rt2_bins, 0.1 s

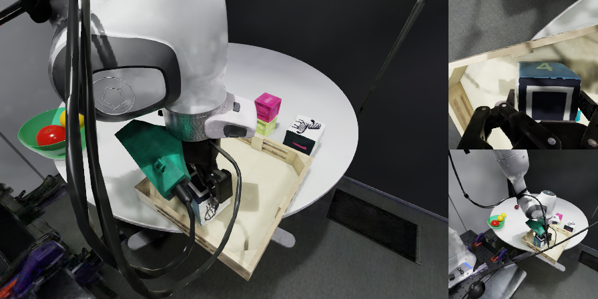R 440 -251 64, -1 0 -100, 28 96 0, 88. Camera 249 -425 444, 58 37 -72, 55 -84 1

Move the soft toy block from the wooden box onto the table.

0 128 128 128 128 128 128 1
